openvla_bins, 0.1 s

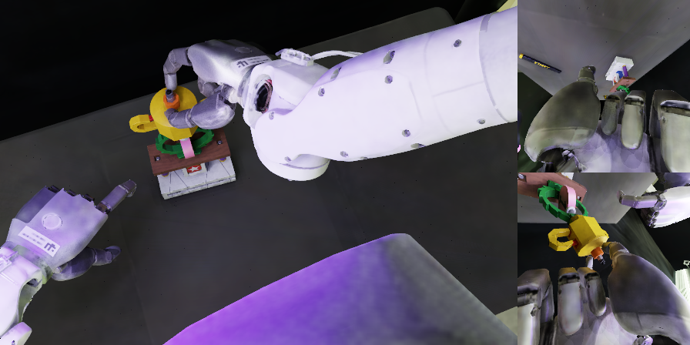R -113 -96 617, -71 27 65, 2 93 -37, 31, tips -31 -76 201, -26 -112 198, -14 -76 99, 6 -79 90, 22 -88 79. L -208 70 665, 10 5 99, 21 -98 2, 72, tips -55 57 199, -52 141 199, -18 73 100, 1 74 93, 22 80 85. Camera 789, 0 -38 -93

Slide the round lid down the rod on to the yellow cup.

135 127 120 128 128 128 89 128 128 128 128 128 128 128 128 128 128 128 128 128 128 128 128 128 128 128 128 128 197 128 128 128 128 128 128 128 128 128 128 128 128 128 128 128
